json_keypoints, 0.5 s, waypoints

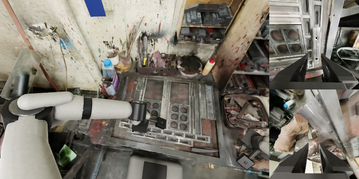R 285 -366 58, 16 -12 -98, 62 78 1, 31. L 282 104 67, -17 0 -99, -99 3 17, 39. Camera 123 43 735, 48 17 -86, 17 -98 -10
{"right": {"points": [265.3, -352.1, 175.1, 268.9, -386.4, 57.3, 300.8, -346.3, 57.7]}, "left": {"points": [302.3, 104.2, 184.9, 253.2, 105.3, 71.5, 311.4, 103.6, 61.7]}}

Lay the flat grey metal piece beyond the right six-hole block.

{"right": {"points": [275.0, -383.9, 152.2, 285.1, -421.0, 35.5, 311.3, -376.1, 35.1]}, "left": {"points": [272.4, 105.6, 186.8, 241.0, 106.2, 67.2, 300.8, 104.9, 66.5]}}
